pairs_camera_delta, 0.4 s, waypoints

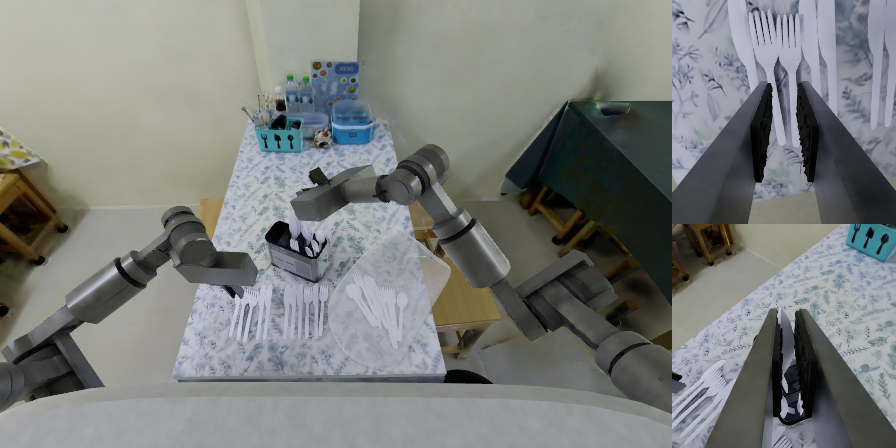R -77 -69 758, -58 -4 82, 73 -48 49, 6. L -263 182 849, 10 60 79, 99 3 -15, 14. Base. Head 0 49. Camera 868, 0 -66 -76

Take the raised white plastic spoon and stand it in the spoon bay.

R: position x=+18 y=+4 z=+20 rotation rx=+5.3 ry=+1.5 rz=-3.7 grip=-3 | L: position x=-13 y=+45 z=+42 rotation rx=-4.8 ry=-9.4 rz=-2.4 grip=-1 | base forward=+0 left=+0 turn_left=-0.2 | head pan=+0.0 tilt=-0.1
